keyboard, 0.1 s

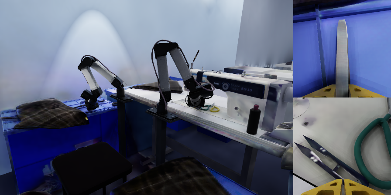R 328 379 1135, 33 59 73, 91 1 -42, 1. L -477 544 1518, -36 66 66, 87 -2 49, 9. Camera 410, 0 28 96, 100 -1 0

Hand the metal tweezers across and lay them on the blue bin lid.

L> r1 x9
